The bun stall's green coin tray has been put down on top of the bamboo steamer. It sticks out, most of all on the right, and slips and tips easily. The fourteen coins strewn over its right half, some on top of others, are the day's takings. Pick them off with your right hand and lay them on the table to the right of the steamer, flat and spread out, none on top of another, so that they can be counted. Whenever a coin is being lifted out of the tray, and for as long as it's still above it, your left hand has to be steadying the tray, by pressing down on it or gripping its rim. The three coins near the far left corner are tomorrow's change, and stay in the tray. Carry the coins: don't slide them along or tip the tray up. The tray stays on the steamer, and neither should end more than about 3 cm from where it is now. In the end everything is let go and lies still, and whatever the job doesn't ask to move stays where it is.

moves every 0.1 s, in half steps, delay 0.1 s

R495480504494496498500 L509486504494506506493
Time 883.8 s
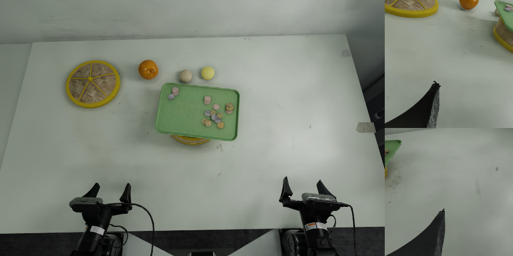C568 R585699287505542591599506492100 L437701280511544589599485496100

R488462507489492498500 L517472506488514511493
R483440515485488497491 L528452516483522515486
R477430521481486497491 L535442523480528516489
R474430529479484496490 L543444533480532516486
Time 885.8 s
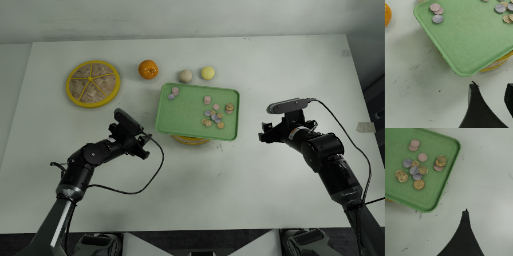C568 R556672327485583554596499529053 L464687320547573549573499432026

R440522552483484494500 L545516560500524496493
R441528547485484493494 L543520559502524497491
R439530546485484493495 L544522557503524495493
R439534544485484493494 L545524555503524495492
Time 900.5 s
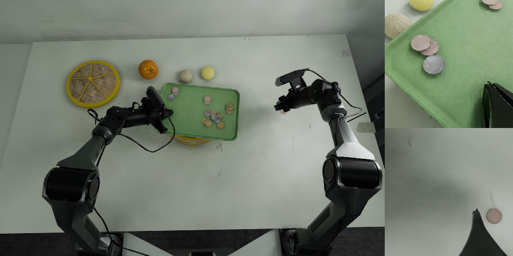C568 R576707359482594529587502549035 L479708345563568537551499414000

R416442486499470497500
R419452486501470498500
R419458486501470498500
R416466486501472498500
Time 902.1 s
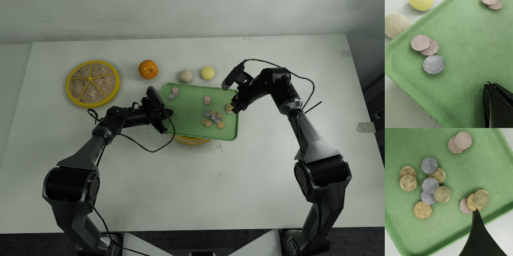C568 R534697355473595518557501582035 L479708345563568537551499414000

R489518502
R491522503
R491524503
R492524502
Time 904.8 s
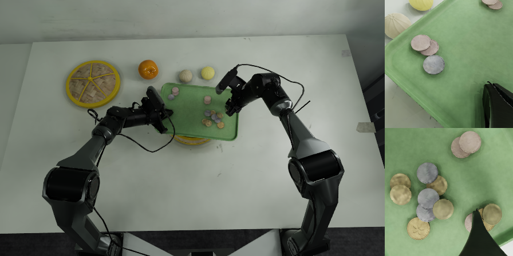C568 R530707356473595518557500582035 L479708345563568537551499414000

R498522503
R499512502502500501495
R498506499501500503495
R499504497499500502495
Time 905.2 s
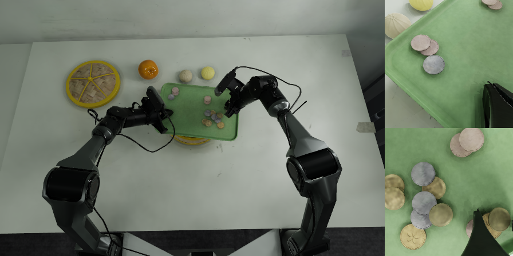C568 R530709357473594519556500583031 L479708345563568537551499414000

R501504498497500501495
R502504497497500501495
R502504497497500501495
R502504497498500499495
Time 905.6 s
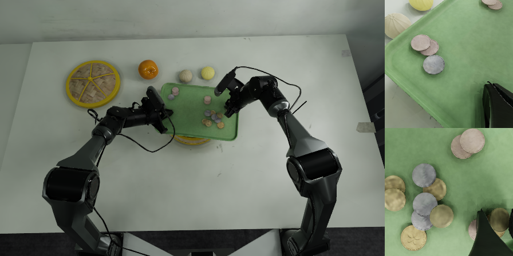C568 R530709357472594519556500583024 L479708345563568537551499414000

R502504497498500499495
R504480498500500500495
R504456498500500500495
R504438498500500500495
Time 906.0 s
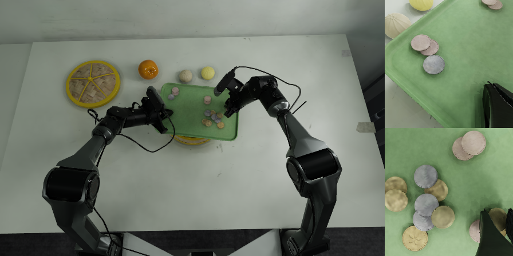C568 R529708357472594519555500583017 L479708345563568537551499414000

R506424499502500501495
R506446499502502501495
R507472497500502500495
R507494497498504499495
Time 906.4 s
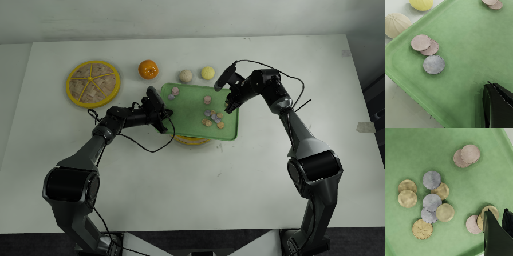C568 R529701357472594519555500584009 L479708345563568537551499414000

R507502497498504499495
R507508497498504499495
R507508497
R507502500
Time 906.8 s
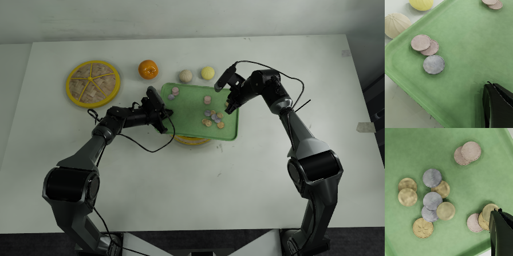C568 R529702356472594518555500583000 L479708345563568537551499414000

R506498502
R505496503500502500508
R503496502
R504496500
R504496500
R504496500
R504496500
R505496503
R503496502
R502496501
R503496502
R502496501
R504492500501518498514
R506488502499534497508
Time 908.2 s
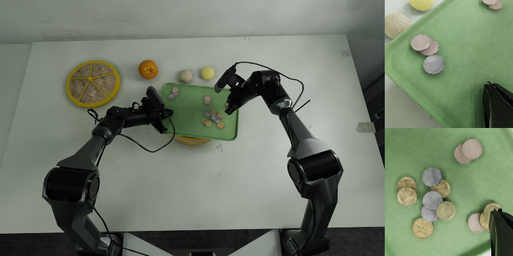C568 R530703357473595518557501582007 L479708345563568537551499414000

R509484501500548496507
R504478500500550496500
R504476500503552495510
R504478500503552495507
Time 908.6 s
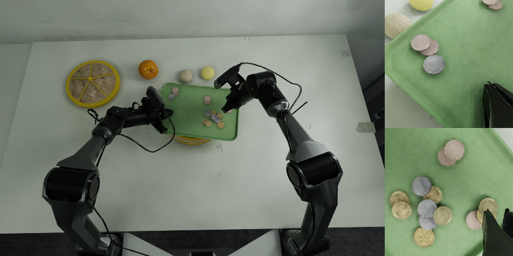C568 R532702357483596523577499564017 L479708345563568537551499414000

R504478500503552495510
R504480500503552495508
R504480500503548495509
R504482500502544497506
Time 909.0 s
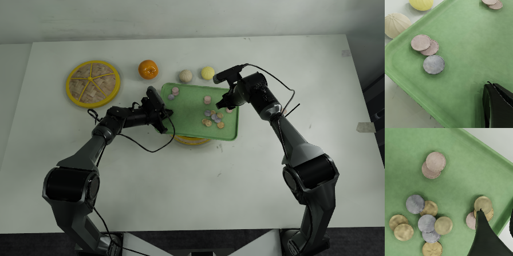C568 R533700357494596528592494540030 L479708345563568537551499414000

R506488499500542496508
R506494499499542494506
R505506496499532494505
R503514495500524496500
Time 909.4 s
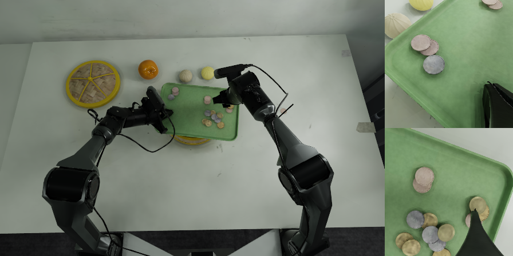C568 R534698357502596529598492519039 L479708345563568537551499414000

R502512497499514497500
R502516497499506497500
R501518498
R498520499
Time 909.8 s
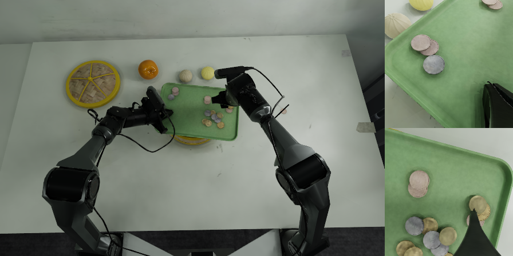C568 R534700356505596528599491514040 L479708345563568537551499414000

R497520501
R497514501
R497508501
R499504502
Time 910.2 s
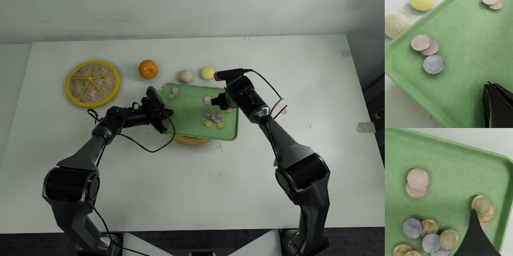C568 R534702356505596529599491514040 L479708345563568537551499414000

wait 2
R495516508
R489528514
R489536514
R490532512
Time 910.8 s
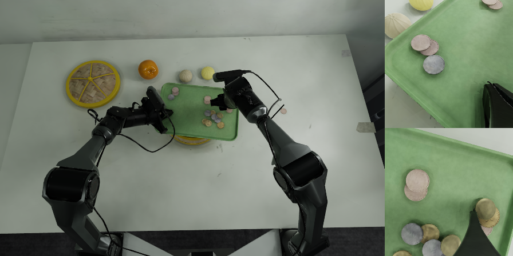C568 R533707357506596528599490514040 L479708345563568537551499414000

R493524510
R497522505
R499514502500500500495
R500508500500500500495
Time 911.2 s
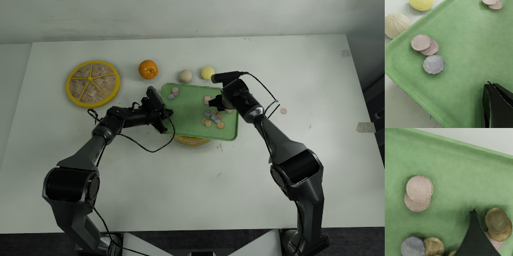C568 R532709358505595529599491514038 L479708345563568537551499414000

R501508498498502499495
R502508497498502499495
R502508497498500499495
R502508497498500499495
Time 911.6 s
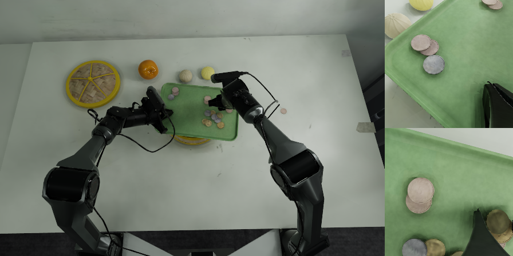C568 R532709359505595530599491513031 L479708345563568537551499414000

R502506497498500499495
R504506498497500498495
R505506496497500498495
R505506496497500498495
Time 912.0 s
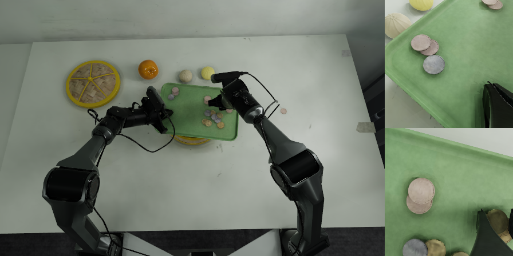C568 R532709359505595530599491513024 L479708345563568537551499414000

R505482496498502499495
R505458496500502500495
R504438498502502501495
R501426498503500502508
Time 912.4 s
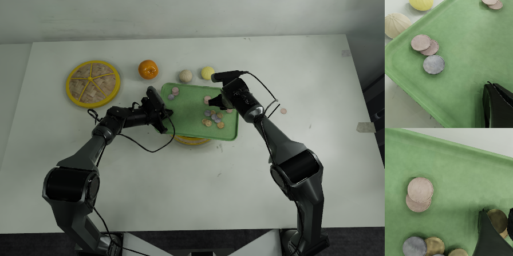C568 R532706359506596529599490512022 L479708345563568537551499414000

R502446497502500501500
R500474496
R500498493
R499506494497498501500
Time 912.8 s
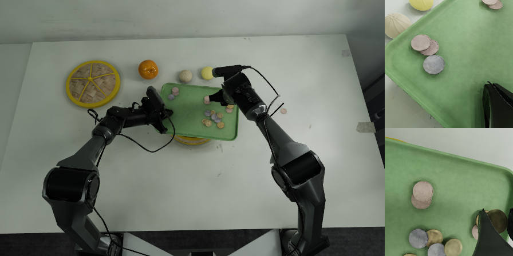C568 R533701359506595530599490512023 L479708345563568537551499414000

R499510494
R498508496497498501500
R497506498
R497502498
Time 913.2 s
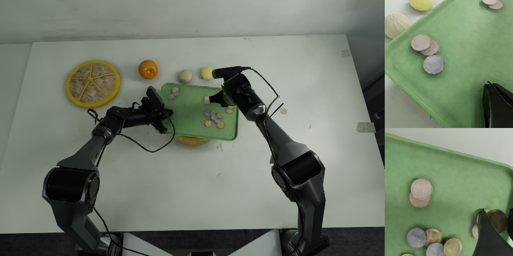C568 R533702358506595529599490513023 L479708345563568537551499414000

R497502498
hold
hold
hold
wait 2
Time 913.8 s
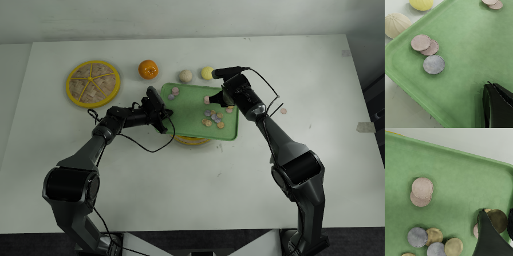C568 R532703358505596529599490513023 L479708345563568537551499414000

hold
hold
R527496496
R553492491
R576490489501500503500
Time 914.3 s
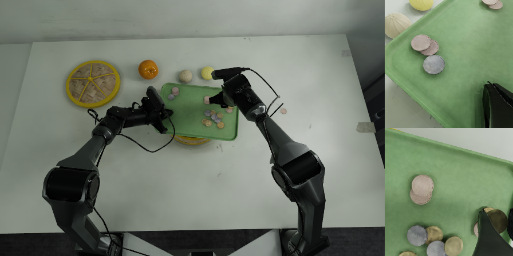C568 R535704357506596527598490514023 L479708345563568537551499414000

R588486493
R590490494504500505500
R586498491504498505500
R585508490503498507500
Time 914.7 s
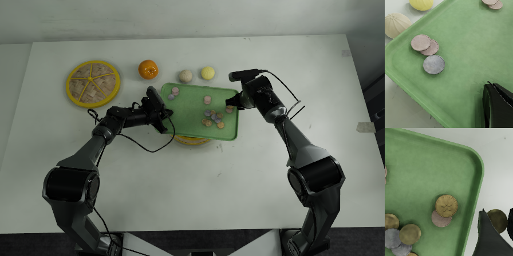C568 R549703355504596527599492514023 L479708345563568537551499414000

R584514492503498507500
R581522493504500505500
R579526492504500505500
R578528491504498505500
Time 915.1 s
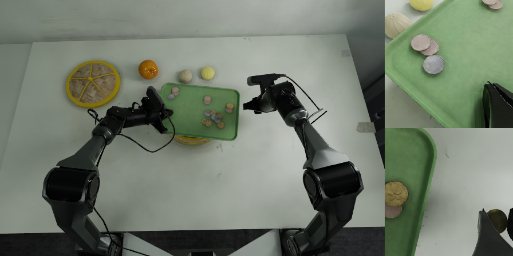C568 R563708353501597526599495515023 L479708345563568537551499414000

R579528492504498505500
R578528493504498505500
R578528493505500503500
R578530493505500503500
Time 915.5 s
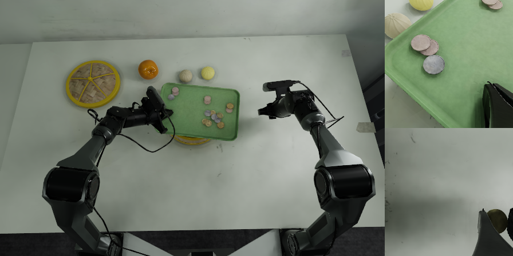C568 R575714351498597525599498516023 L479708345563568537551499414000

R576532492505500503500
R561532494
R545536496
R527540498
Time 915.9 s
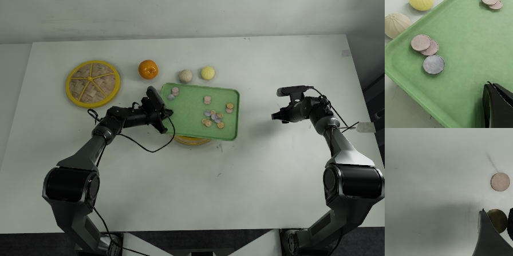C568 R586719349496596527599499516023 L479708345563568537551499414000

R517546499
R511540498
R508532498
R506518499501500503514
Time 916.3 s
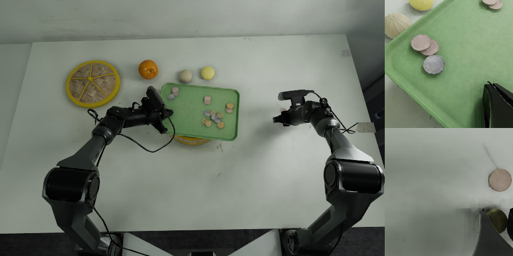C568 R587726349496596527599499517023 L479708345563568537551499414000

R506510499501502503513
R506506499502502501506
R506504499
R507506497
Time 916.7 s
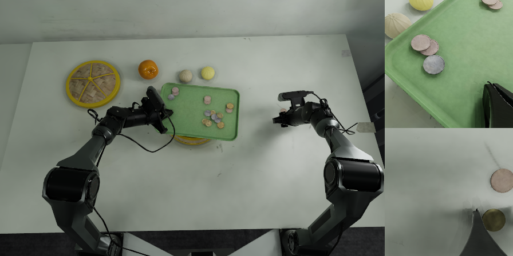C568 R587726350495596528599500517035 L479708345563568537551499414000

R505504496
R502470497
R500438496
R476404496498500499500
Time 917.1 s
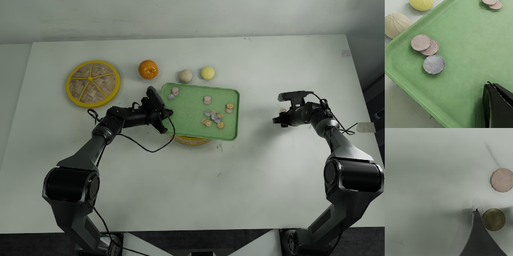C568 R587724349494596527599501517035 L479708345563568537551499414000

R451382499502498497500
R428394497502496494500
R418412495502494494500
R421432494500494496500
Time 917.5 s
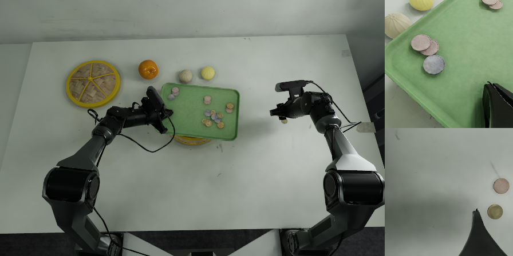C568 R577707350495596528598499520035 L479708345563568537551499414000

R427444496500496496500
R428452497502498494500
R426458497502498494500
R423468498502498494500
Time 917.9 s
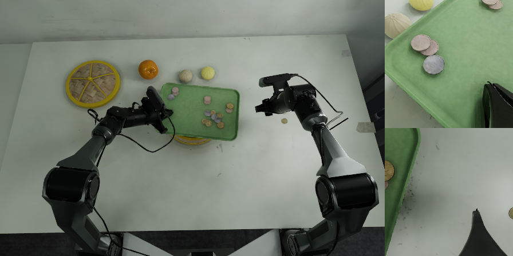C568 R563699350497596528597497523035 L479708345563568537551499414000

R422478500502496494500
R422488500500496493500
R422494500499498494500
R423494501499498494500
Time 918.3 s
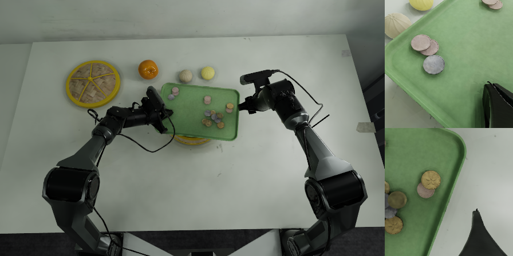C568 R549696351498596529596494527035 L479708345563568537551499414000

R431496500500498496500
R452496500
R464508501
R472516499500502496500
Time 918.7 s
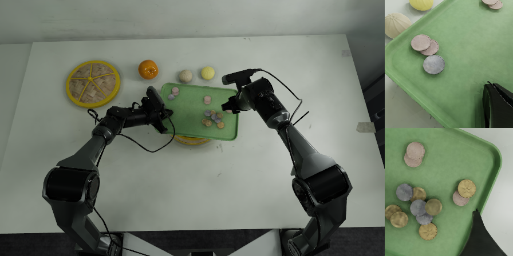C568 R538696351498596529595493529035 L479708345563568537551499414000

R476518501
R478516500500500496500
R486508503
R493508503
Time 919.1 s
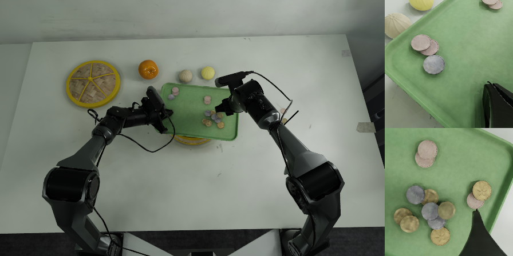C568 R534699350500596528595492529035 L479708345563568537551499414000

R498510503
R498514503
R498518503
R497522501
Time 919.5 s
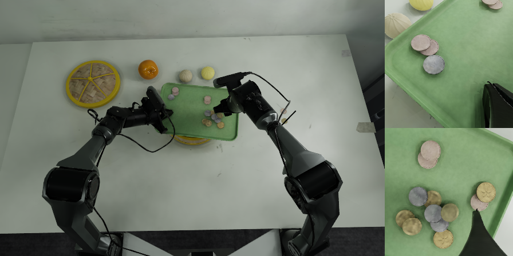C568 R533700350500596528595492529035 L479708345563568537551499414000

R499518502
R499512502
R501506503
R502504501
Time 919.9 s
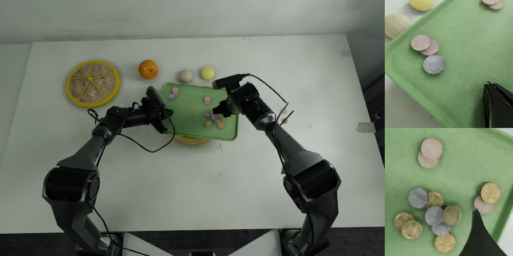C568 R533702350500596528595492529035 L479708345563568537551499414000

R502504501
R502504501
R502504501
R502504501
R502504501
hold
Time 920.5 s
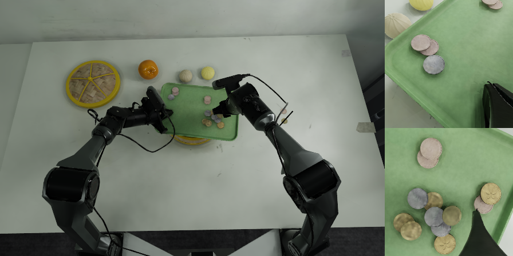C568 R533702350500596529595491529035 L479708345563568537551499414000

hold
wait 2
R482490512508512503500
R466478523515526507500
R449466534522536510500
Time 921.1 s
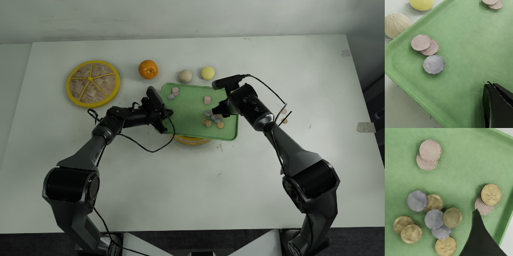C568 R531702352502595531597491523035 L479708345563568537551499414000

R443460540526542512500
R445458541526544512500
R449462538523544512500
R470474524515530507500
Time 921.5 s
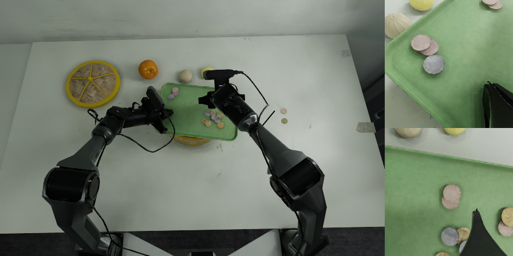C568 R521696358504589545600495499035 L479708345563568537551499414000

R476486518513528506500
R478492519513528506500
R480506516509522504500
R486516510504512500500
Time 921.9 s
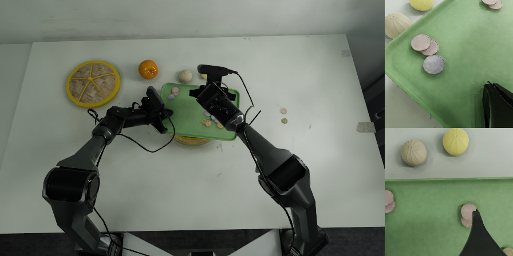C568 R517695362508586551599500485035 L479708345563568537551499414000

R494520506501506498500
R497518505
R497508505
R497506505
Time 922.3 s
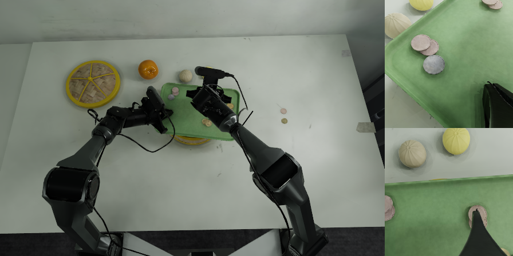C568 R516699362510586550598498483035 L479708345563568537551499414000

R497508505
R497510505
R498514503
R499512502
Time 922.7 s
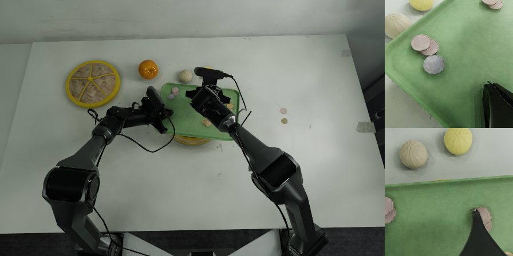C568 R515701363510586551598499482035 L479708345563568537551499414000

R500508500
hold
hold
hold
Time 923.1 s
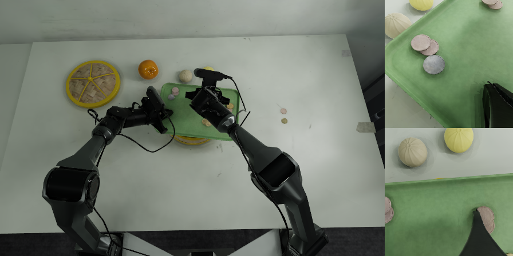C568 R515702362510586551598499482035 L479708345563568537551499414000

hold
R497512505
R493528507
R492536509
R493536507
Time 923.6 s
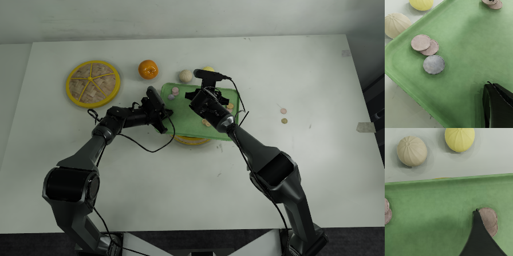C568 R514706363510586551598499482035 L479708345563568537551499414000

R497530505
R499524502
R499512502500500500495
R500508500500500500495
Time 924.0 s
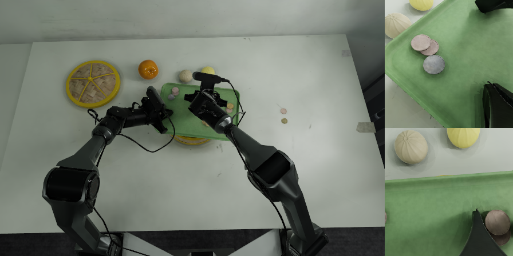C568 R514709364510585552598499483033 L479708345563568537551499414000

R504508498498500499495
R504508498498500499495
R505508496498502499495
R505508496497502498495
